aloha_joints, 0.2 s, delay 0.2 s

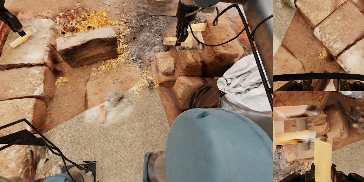R joints 77 -85 83 -88 -94 -92, 540 -257 425, -2 -8 -100, -98 19 0, 32. L joints 96 -69 61 -82 -90 44, 624 446 431, 0 0 -100, 61 79 0, 42. Camera 83 2 841, 45 -9 -89, -10 -99 5
[1.674, -1.200, 1.073, -1.438, -1.572, 0.764, 0.48, 1.348, -1.484, 1.443, -1.529, -1.648, -1.606, 0.37]

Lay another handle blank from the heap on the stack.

[1.674, -1.200, 1.073, -1.438, -1.572, 0.764, 0.48, 1.181, -1.364, 1.260, -1.492, -1.638, -1.891, 0.00]
